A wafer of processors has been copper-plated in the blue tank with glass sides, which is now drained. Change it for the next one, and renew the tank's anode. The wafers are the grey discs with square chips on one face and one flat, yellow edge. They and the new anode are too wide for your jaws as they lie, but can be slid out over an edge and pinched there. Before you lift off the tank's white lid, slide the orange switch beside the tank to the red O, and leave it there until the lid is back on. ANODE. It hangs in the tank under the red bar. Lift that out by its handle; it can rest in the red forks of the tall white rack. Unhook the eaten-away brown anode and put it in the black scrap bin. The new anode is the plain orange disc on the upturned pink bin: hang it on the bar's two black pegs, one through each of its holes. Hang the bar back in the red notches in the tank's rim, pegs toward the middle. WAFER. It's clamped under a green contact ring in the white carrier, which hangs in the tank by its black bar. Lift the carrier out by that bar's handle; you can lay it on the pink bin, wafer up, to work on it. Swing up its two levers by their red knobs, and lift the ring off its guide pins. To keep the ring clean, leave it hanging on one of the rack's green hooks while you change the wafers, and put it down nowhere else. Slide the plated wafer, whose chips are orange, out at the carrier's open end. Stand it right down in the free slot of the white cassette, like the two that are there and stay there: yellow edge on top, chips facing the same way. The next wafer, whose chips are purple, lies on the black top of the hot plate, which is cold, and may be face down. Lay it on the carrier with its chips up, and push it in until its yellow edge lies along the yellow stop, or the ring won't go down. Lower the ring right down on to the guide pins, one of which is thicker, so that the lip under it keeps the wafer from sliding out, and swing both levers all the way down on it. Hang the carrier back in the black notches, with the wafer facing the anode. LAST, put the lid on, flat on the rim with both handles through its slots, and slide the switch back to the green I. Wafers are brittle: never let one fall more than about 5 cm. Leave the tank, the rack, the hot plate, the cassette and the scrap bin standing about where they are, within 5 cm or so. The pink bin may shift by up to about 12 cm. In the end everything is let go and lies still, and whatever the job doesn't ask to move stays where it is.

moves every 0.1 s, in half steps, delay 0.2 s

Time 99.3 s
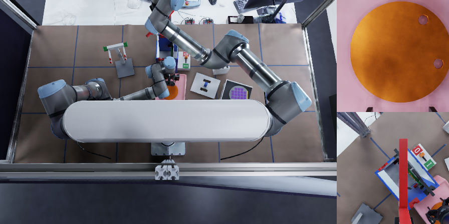C578 R476770446500600500575499433014 L491873392501600500400501508074

L498516490
L498512488
L495510482
L495508480
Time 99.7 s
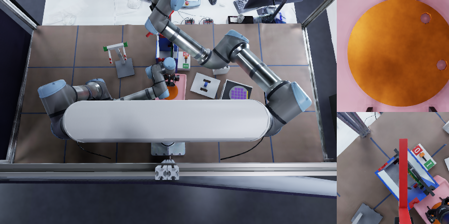C578 R476770446500600500575499433014 L491876391501600500400501508074

L499506474498506502500
L503506470498510502500
L505506468498516502500
L507504466500520502500
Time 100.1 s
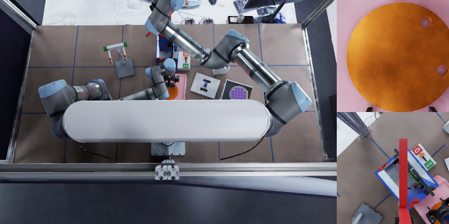C578 R476770446500600500575499433014 L491876390501600500400501508074

L507504464500522500500
L507504462500522500500
L505506462500522500500
L505506462500522500500
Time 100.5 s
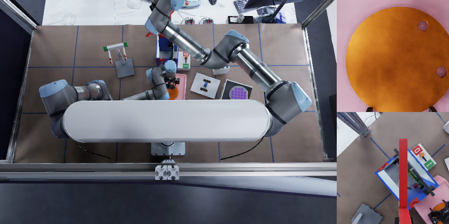C578 R476770446500600500575499433014 L492876386500600500401500516074

L503506462500522502500
L502508460498524502500
L500508460498524502500
L500508460498524502500
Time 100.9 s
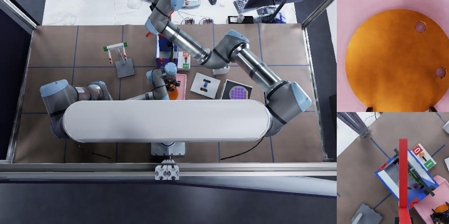C578 R476770446500600500575499433014 L493876383501600500403501524074

L498508458498524502500
L498508458500524502500
L498508458500522502500
L496508460500522500500
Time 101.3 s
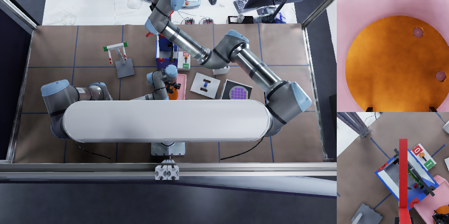C578 R476770446500600500575499433014 L494876379501600500406500534074

L496508460498522500500
L494508460498524500500
L494508460498524502500
L494508460498524502500
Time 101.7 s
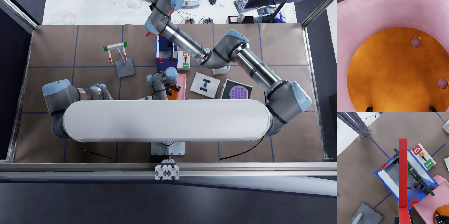C578 R476770446500600500575499433014 L494876375501600501410500543074

L495508466498518502500
L493508468500516502500
L493508470500516502500
L493508472500514502500
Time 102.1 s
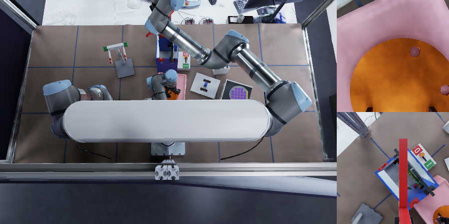C578 R476770446500600500575499433014 L494876371501600500414501551074

L493508472500514502500
L493508474498514502500
L491508474498512500500
L491508476498512500500
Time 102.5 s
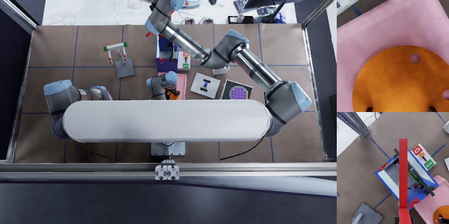C578 R476770446500600500575499433014 L494876368501600501417500556074

L491508478498510500500
L493508478498510502500
L493508480498510502500
L493508480500508502500
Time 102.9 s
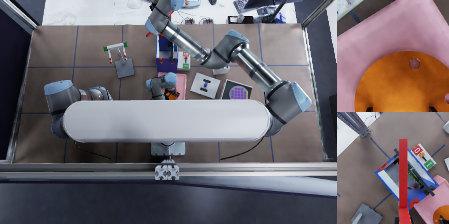C578 R476770446500600500575499433014 L493876366501600500420501560074

L493508482500508502500
L493508482500506502500
L493508484
L493508486498506502500
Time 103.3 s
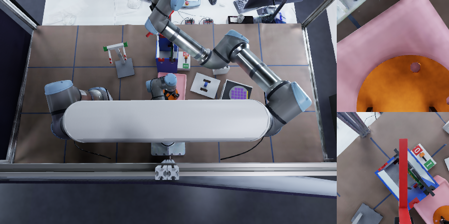C578 R476770446500600500575499433014 L493876365501600500422500563074

L493508486498506502500
L491508486498506502500
L491508484498506502500
L491508484498506500500
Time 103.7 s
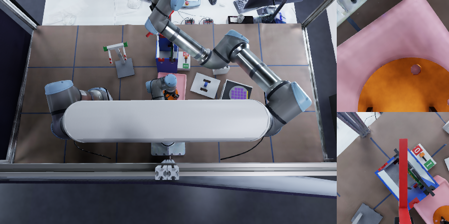C578 R476770446500600500575499433014 L493876364501600501423500564074

L493508484498506500500
L493508484498506500500
L493508484500506502500
L493508486
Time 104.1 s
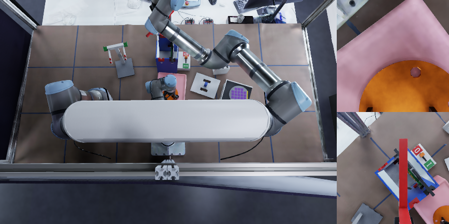C578 R476770446500600500575499433014 L492876363501600500425500566074

L494508488
L494508490
L494508492
L494508492
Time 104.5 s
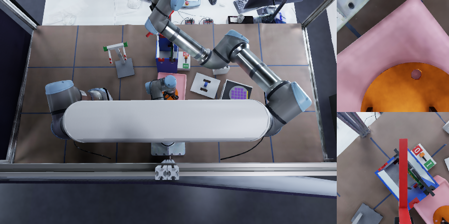C578 R476770446500600500575499433014 L492876362501600501426500568074

L496508494
L496508494
L496508494
L496508494
L496508494
L496508494
L496508494
L496508494
L496508494
L498496496
L500484498500500500500
L500482498
L502478510500492500500
L503478522500486500500
